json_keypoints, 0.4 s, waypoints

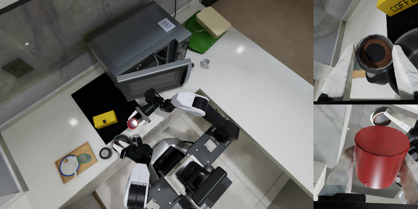R 389 40 113, -1 99 -17, -97 -5 -25, 56. L 360 173 94, 93 31 -18, 2 -55 -84, 47. Camera 164 69 926, 26 -23 -94, -66 -75 0
{"right": {"points": [389.7, -78.4, 133.9, 425.7, 41.8, 123.1, 351.9, 38.0, 103.9]}, "left": {"points": [247.7, 136.1, 116.4, 360.2, 154.7, 66.0, 359.1, 191.6, 122.5]}}

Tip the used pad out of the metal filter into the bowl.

{"right": {"points": [390.1, -80.2, 133.7, 407.4, 38.8, 117.8, 372.6, 37.2, 108.7]}, "left": {"points": [246.4, 134.5, 112.3, 357.3, 168.5, 79.5, 359.3, 175.3, 101.5]}}
